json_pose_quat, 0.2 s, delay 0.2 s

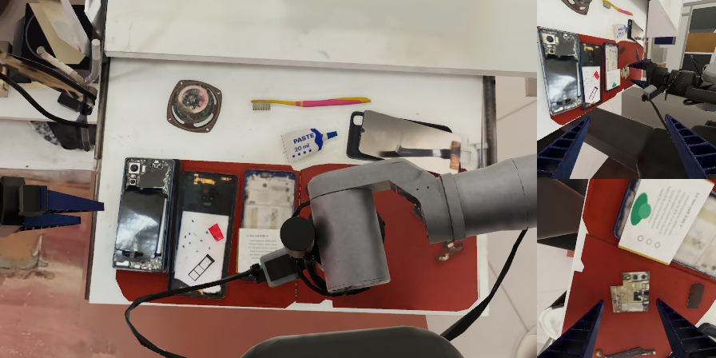R 260 -89 32, 0 0 -100, 97 25 0, 69. L 315 227 193, 0 -87 -49, -1 -49 87, 95. Camera 154 19 1080, 20 -2 -98, -9 -100 0
{"right": {"position": [0.260, -0.089, 0.032], "rotation": [0.002, -0.611, -0.792, 0.000], "gripper": 0.069}, "left": {"position": [0.315, 0.227, 0.193], "rotation": [0.504, 0.864, -0.002, 0.004], "gripper": 0.095}}

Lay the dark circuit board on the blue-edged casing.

{"right": {"position": [0.260, -0.091, 0.029], "rotation": [0.001, -0.609, -0.793, 0.000], "gripper": 0.068}, "left": {"rotation": [0.503, 0.864, -0.002, 0.003]}}
